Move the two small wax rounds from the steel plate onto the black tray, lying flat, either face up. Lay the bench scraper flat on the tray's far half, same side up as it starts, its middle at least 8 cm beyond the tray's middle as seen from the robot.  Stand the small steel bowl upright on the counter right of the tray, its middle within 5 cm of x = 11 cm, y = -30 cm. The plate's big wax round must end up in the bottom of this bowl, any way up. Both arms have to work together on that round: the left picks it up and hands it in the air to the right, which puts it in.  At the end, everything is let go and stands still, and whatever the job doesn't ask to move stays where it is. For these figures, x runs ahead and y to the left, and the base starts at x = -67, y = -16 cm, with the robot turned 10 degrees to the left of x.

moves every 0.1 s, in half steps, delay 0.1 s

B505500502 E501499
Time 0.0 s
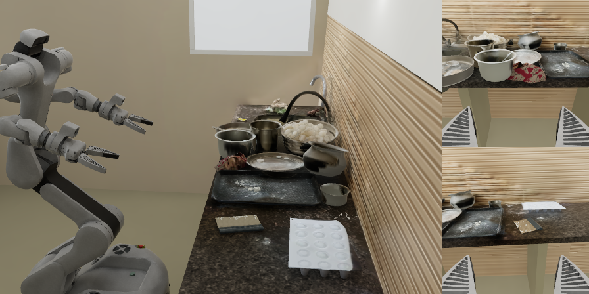C520 R402658639593533486484502401119e244621684 L417664769592538488487500401119e255617791 E500530

B510500501
B515500501
B519500500
B521500500
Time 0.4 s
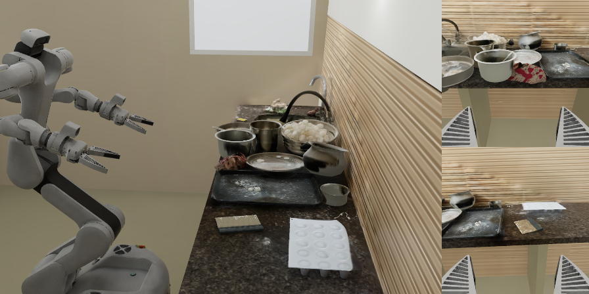C520 R404658639593533486484502401119e246621684 L419664768592538488487500401119e257617791 E500530

B521500501
B522500501
B522500500
B522500500
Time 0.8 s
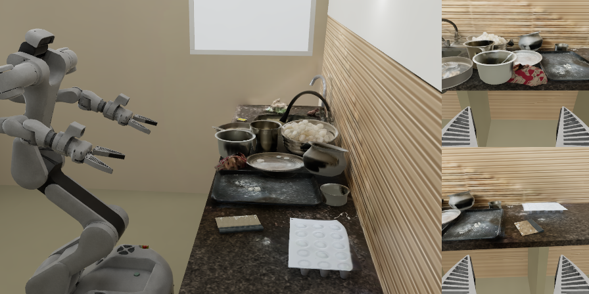C520 R409658638593533486484502401119e250621683 L424664768592538488487500401119e262617790 E500530

B522500500
B522500500
B522500500
B522500500
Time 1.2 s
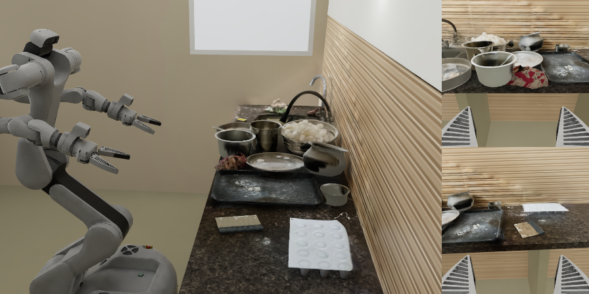C520 R414658638593533486484502401119e255621682 L429664767592538488487500401119e267617789 E500530

B522500500
B522500500
B522500500
B522500500
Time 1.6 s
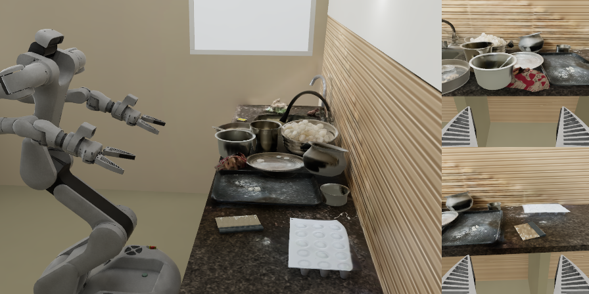C520 R419658637593533486484502401119e260621682 L434664766592538488487500401119e272617789 E500530

B522500500
B522500500
B522500500
B521500500
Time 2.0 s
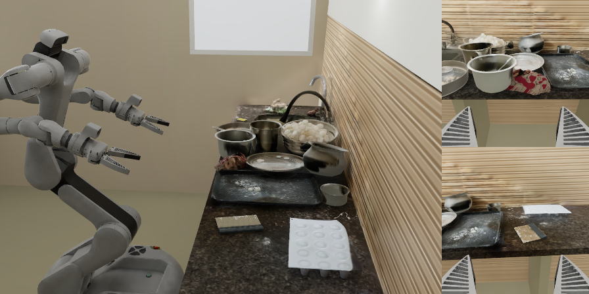C520 R424658636593533486484502401119e265621681 L439664766592538488487500401119e277617788 E500530

B521500500
B521500500
B522500500
B522500500
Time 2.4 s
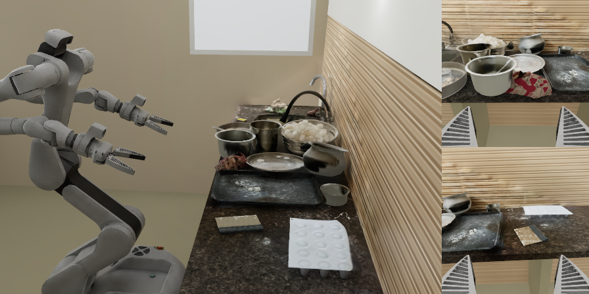C520 R428658636593533486484502401119e270621680 L444664765592538488487500401119e281617787 E500530

B522500500
B522500500
B522500500
B522500500
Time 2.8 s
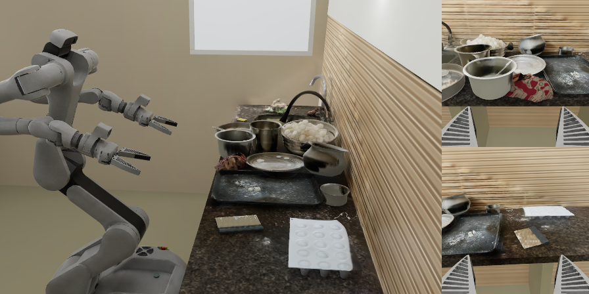C520 R434658635593533486484502401119e275621679 L449664764592538488487500401119e287617787 E500530

B522500500
B522500500
B522500500
B522500500
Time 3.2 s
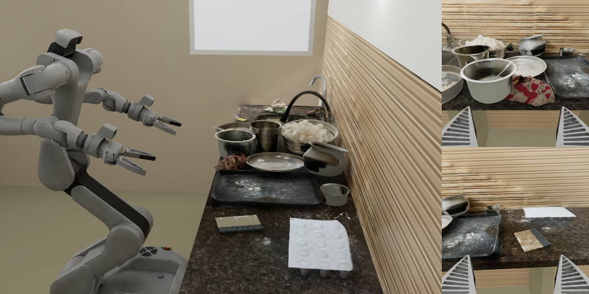C520 R439658634593533486484502401119e280621679 L454664763592538488487500401119e292617786 E500530

B522500500
B522500500
B522500500
B522500500
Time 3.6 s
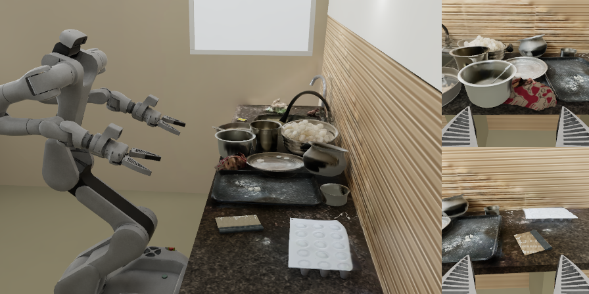C520 R444658633593533486484502401119e285621678 L459664763592538488487500401119e297617785 E500530

B522500500
B522500500
B522500500
B522500500
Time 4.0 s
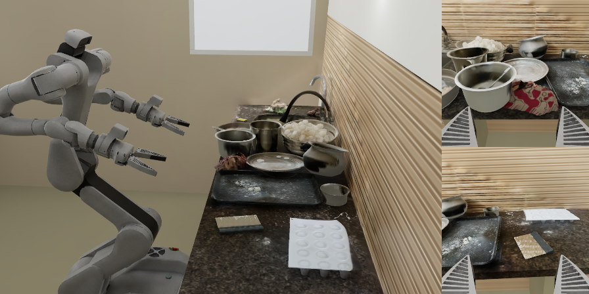C520 R449658633593533486484502401119e290621677 L464664762592538488487500401119e302617784 E500530

B522500500
B522500500
B522500500
B522500500
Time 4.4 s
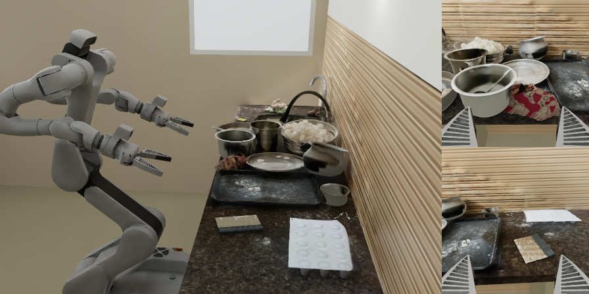C520 R454658632593533486484502401119e296621677 L469664761592538488487500401119e307617784 E500530

B522500500
B521500500
B521500500
B521500500
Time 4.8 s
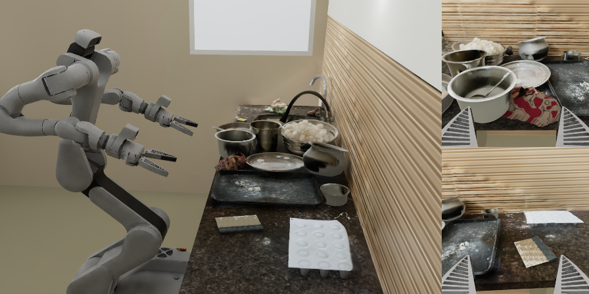C520 R459658631593533486484502401119e300621676 L474664761592538488487500401119e312617783 E500530

B522500500
B522500500
B522500500
B522500500
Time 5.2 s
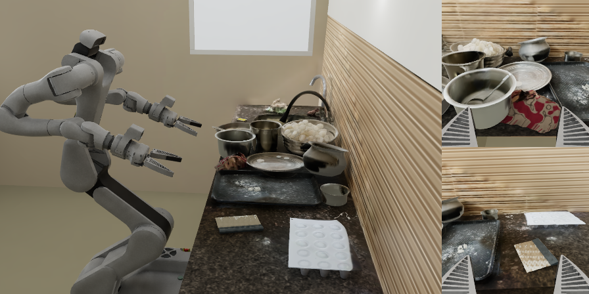C520 R464658630593533486484502401119e305621675 L479664760592538488487500401119e317617782 E500530

B522500500
B522500500
B522500500
B522500500
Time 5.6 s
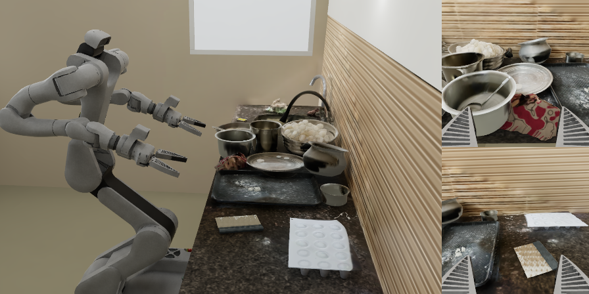C520 R469658630593533486484502401119e310621674 L484664759592538488487500401119e322617782 E500530

B522500500
B522500500
B522500500
B522500500
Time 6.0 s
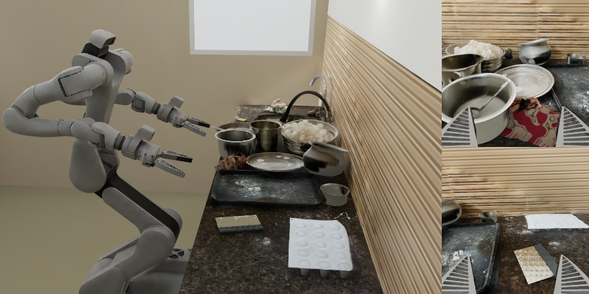C520 R473658629593533486484502401119e315621674 L489664759592538488487500401119e327617781 E500530

B522500500
B522500500
B522500500
B522500500
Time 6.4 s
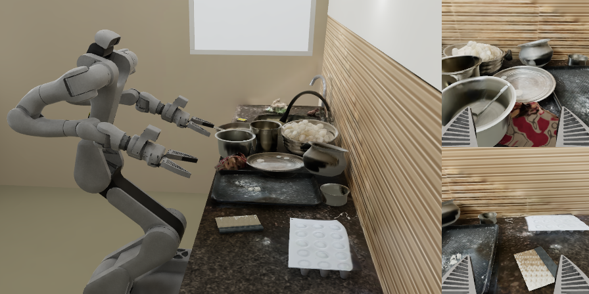C520 R479658628593533486484502401119e320621673 L494664758592538488487500401119e332617780 E500530

B522500500
B522500500
B522500500
B522500500
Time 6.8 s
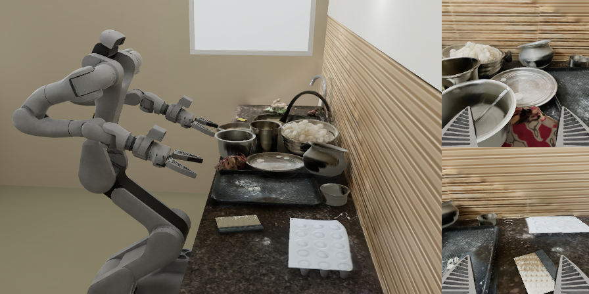C520 R484658628593533486484502401119e326621672 L499664757592538488487500401119e337617779 E500530

B522500500
B522500500
B522500500
B522500500
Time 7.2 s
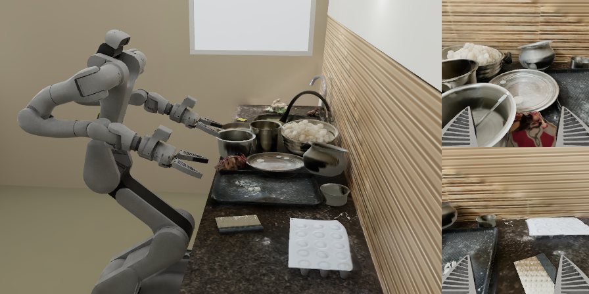C520 R488658627593533486484502401119e330621672 L504664756592538488487500401119e342617779 E500530

B521500500
B521500500
B521500500
B522500500
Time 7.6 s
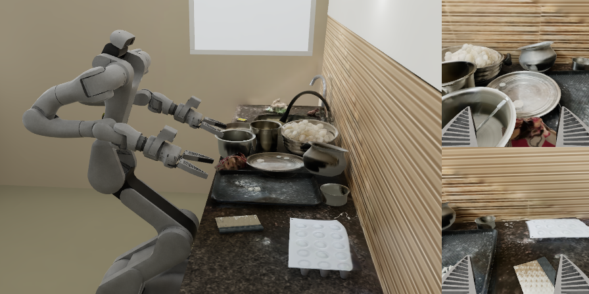C520 R494658626593533486484502401119e335621671 L509664756592538488487500401119e347617778 E500530

B522500500
B522500500
B522500500
B522500500
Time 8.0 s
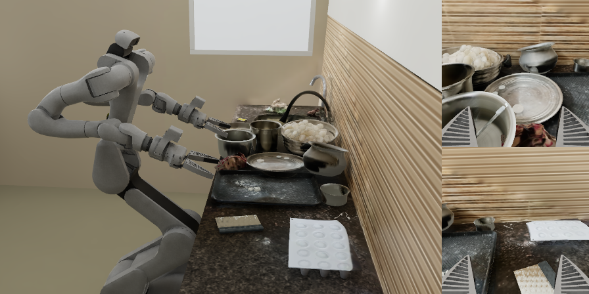C520 R499658625593533486484502401119e340621670 L514664755592538488487500401119e352617777 E500530

B522500500
B522500500
B522500500
B522500500
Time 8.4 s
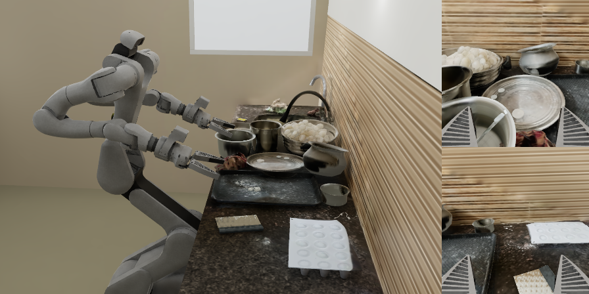C520 R504658625593533486484502401119e345621669 L519664754592538488487500401119e357617777 E500530

B522500500
B522500500
B522500500
B522500500
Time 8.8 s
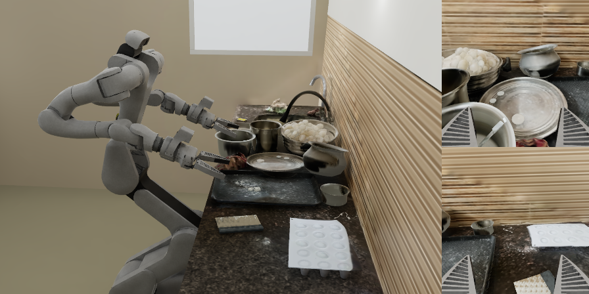C520 R509658624593533486484502401119e350621669 L524664754592538488487500401119e362617776 E500530

B522500500
B522500500
B517500500
B512500500
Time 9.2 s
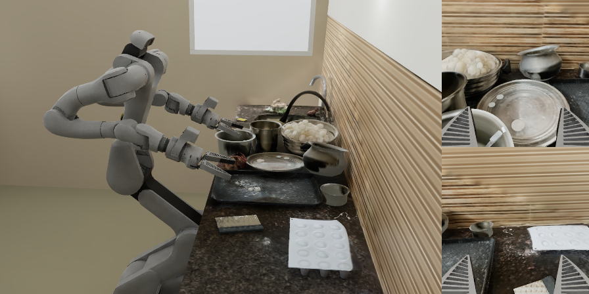C520 R513658623593533486484502401119e355621668 L529664753592538488487500401119e366617775 E500530

B507500500
hold
hold
hold
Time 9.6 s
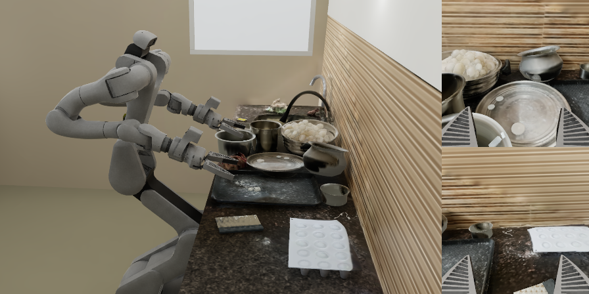C520 R515658623593533486484502401119e357621668 L531664753592538488487500401119e369618775 E500530

hold
R500502498500500500460 L512500500504504499460
R500502498500500500460 L526498498506508499460
R499506496500498500460 L550496495512516500460
R499510494500498502469e499510480 L568494493516522500463
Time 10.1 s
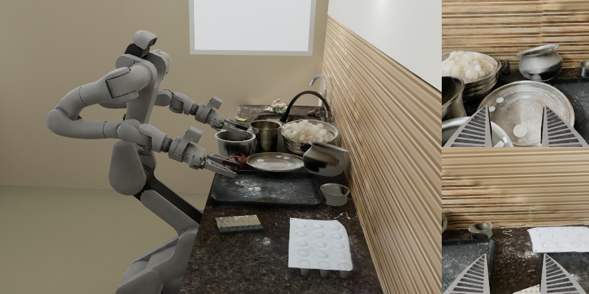C520 R515658623593533486485502401071e357621667 L534665753591539486483504402070e373622778 E500530

R501508494500498502478e497510478 L561488489512518498471
R501510494500498502495 L563492489512518498494
R501510492 L569498490514522502500
R501512494500498502500 L576496491516522502500
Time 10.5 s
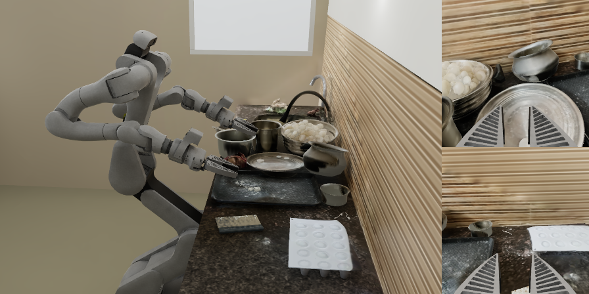C520 R516660621593534487486502401043e357623664 L548665752587543477468514406036e392637789 E500530

R501514492500496502500 L578494491515524504500
R501516490502496502500 L578498491515526506500
R501516490502496502500 L572496494515522504500
R502520486501496504500e506520473 L570502494515524508500
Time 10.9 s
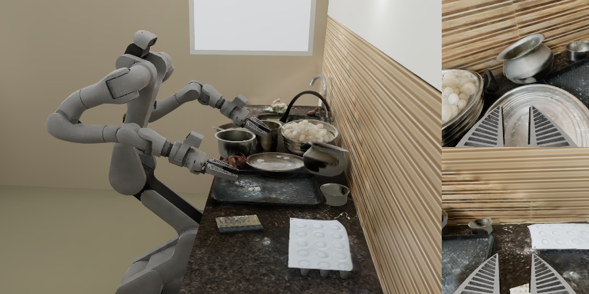C520 R516662619593535490488503401043e359626662 L562665751581549468453522414036e417641803 E500530

R503526481501494504500e507524467 L570510492518530514500
R503528479501494504500 L562510495520534513500e630430577
R503526481501494504500 L551508501520534513500
R503526481501494504500 L537510503522534511500
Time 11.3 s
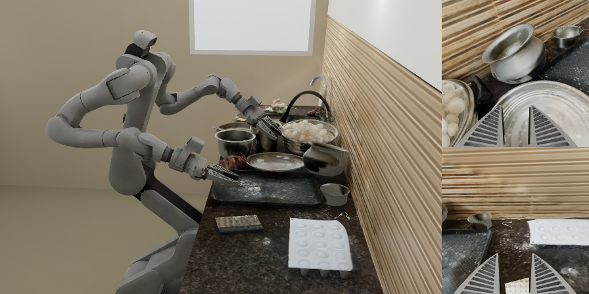C520 R516667615592538494492503400043e360631657 L572670748566562457433524430036e440631815 E500530

R503526481501494504500 L531510506521532509500
R503526479503494504500 L523510505521532509500
R505526479503494504500 L519508507523532509500
R505526479501494504500 L518504510523532507500
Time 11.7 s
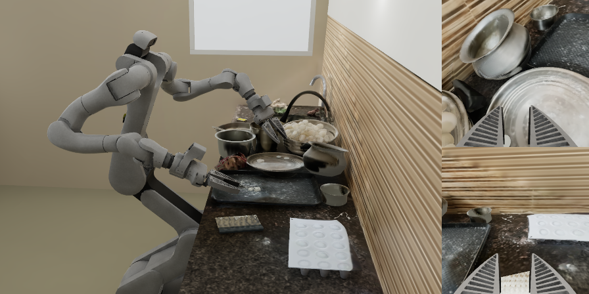C520 R517672611592540498496503400043e363635652 L575674748550573454417527452036e456616822 E500530

R503526481501494504500 L518500512523532507500
R503526479501494504500 L518498514525532505500
R503526479501494504500 L524490515525532503500
R503526479503494504500 L522488513525532503500
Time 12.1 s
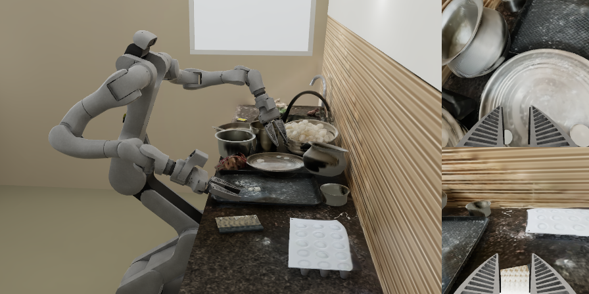C520 R517676608591542501500503400043e366638647 L575678749535583456407526474036e468604822 E500530

R503526479503494504500 L526484511525530503500
R503524479501494504500 L523484509522530501500
R503524479501494504500 L522484501520532501500
R503524479501494504500 L514492502523532503500e561462475
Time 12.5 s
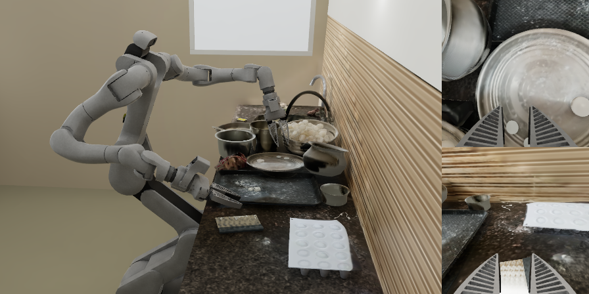C520 R518681604589545505504504400043e368641641 L576680752523591465403524500036e480598818 E500530

R505526477501494504500 L514492498523532505500e563432475
R505524477501494504500 L525476509524530501500
R505524477503494504500 L536464509524530497500
R503522479503494504500 L531472506524530499500
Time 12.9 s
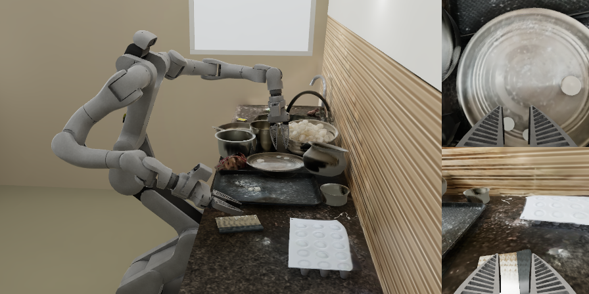C520 R519687599587547510508505401043e372643635 L575685754508598481405514528036e494587811 E500530

R503520479501494504500 L531472504524530499500
R504516483 L533476502520528499500
R504514485500496502500 L531488502518528499500
R503508490 L525508505508520503500
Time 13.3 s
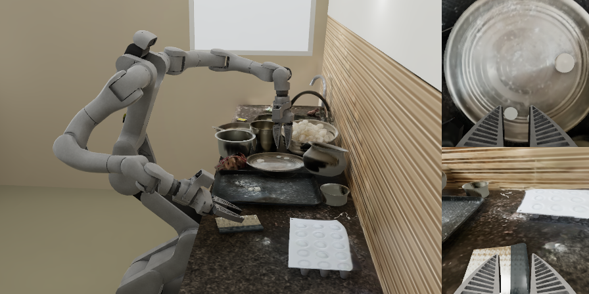C520 R519690596586549513511506401043e374644630 L577685756504600494411506545036e502577804 E500530

R503504492 L521518507500510502500
R501502496 L511528509499506504500e519490475
R501502496500498500500 L503530508499504506500e518486473
L518504501
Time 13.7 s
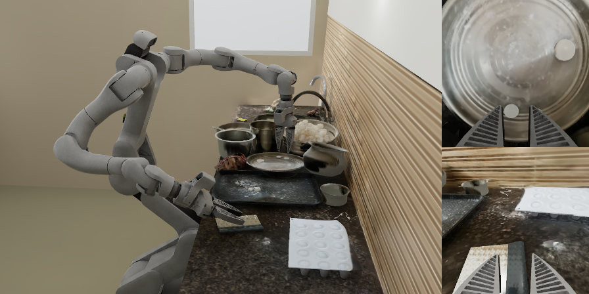C520 R519692595586550514512506401043e375644629 L580691759500600496415502552036e507575798 E500530

R501500496 L514504500498502498500
L504512501
R499500496 L498516502498502502500e510490484
L498516502e511486480
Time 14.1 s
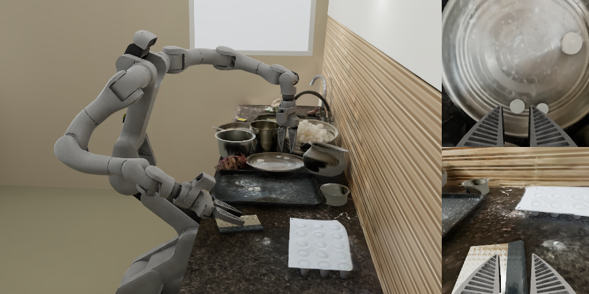C520 R519692595585550514513506401043e375644628 L581693760499600495415502552036e508574796 E500530

L514498498496502499500
R501500496 L510502499
L502508502
L498508498e508494485
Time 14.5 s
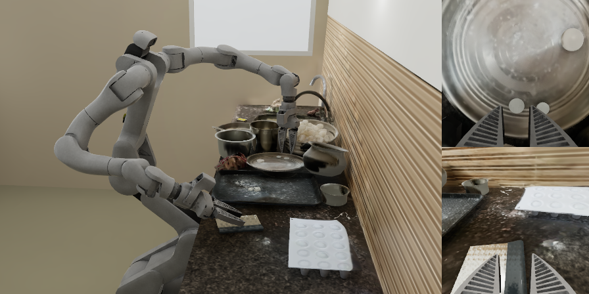C520 R519692595586550514513506401043e375644628 L583693760500600493415504553036e510573794 E500530

L497506496e508492487
L507492495
L503496495
hold
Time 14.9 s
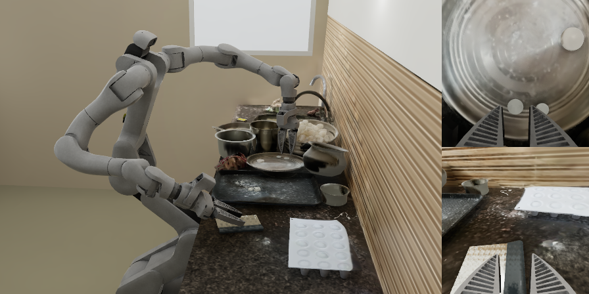C520 R519692595586550514513506401043e375644628 L583694760500600493415504553036e510572793 E500530

hold
hold
hold
hold
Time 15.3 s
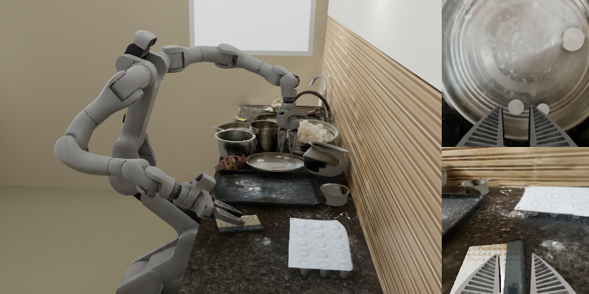C520 R519692594586550514513506401043e376645628 L583694760500600493415504553036e510572793 E500530

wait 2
R500506500 L500504500
R500512502 L500508500
R503524504 L500518498500500502500
R505534507 L498528498e513504478
R505532505 L498528498e511502480
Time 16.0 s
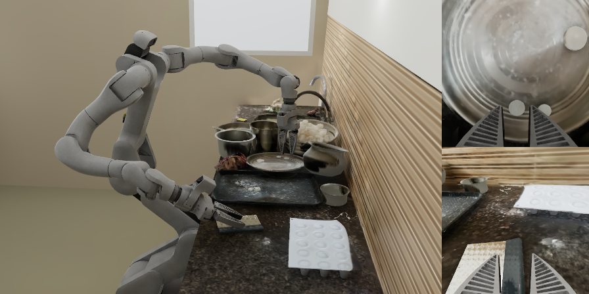C520 R520696594586550514513506401043e376645628 L582698760499600493415503553036e511573791 E500530

R505526505 L508512497
R505518503 L506508497
R505514503 L498512500
R503510504 L496510501
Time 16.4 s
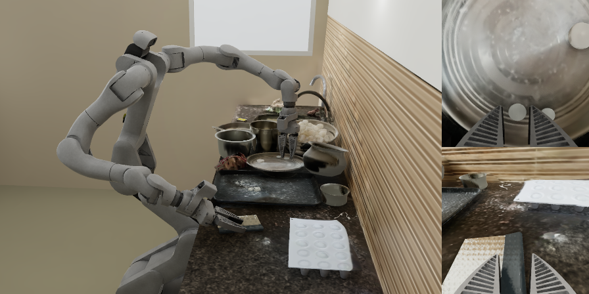C520 R521699595586550514513506401043e377646629 L583700760500600493415503553036e512573789 E500530

R501508504 L498508500e506494487
R501506504 L498506502e506492485
R501508504 L502502500
R501506504
